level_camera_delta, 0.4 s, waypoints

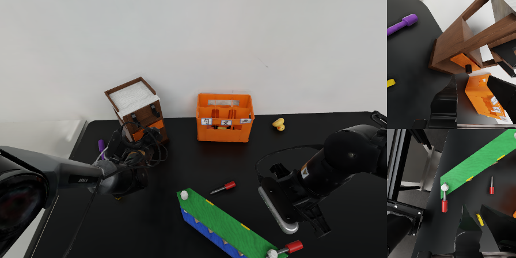R 165 457 153, -23 97 -8, -34 0 94, 29. L -161 499 392, -2 50 87, 57 -71 42, 67. Camera 628, -3 76 65, 100 4 0

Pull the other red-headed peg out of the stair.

R533496453502501494501 L500500500500500500501
